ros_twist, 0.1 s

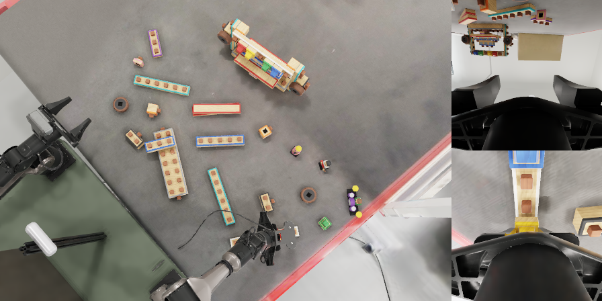R 375 -383 44, 30 -19 -94, 53 85 0, 30. L 182 304 171, 99 2 -13, -2 100 -4, 86. Camera 304 -226 1498, 10 10 -99, 74 -68 0

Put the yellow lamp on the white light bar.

right_twist: {linear: {x: 0.001, y: -0.004, z: -0.002}, angular: {x: 0.00, y: 0.00, z: 0.00}}
right_gripper: {position: 0.018}
left_twist: {linear: {x: 0.000, y: 0.000, z: 0.000}, angular: {x: 0.00, y: 0.00, z: 0.00}}
left_gripper: {position: 0.086}
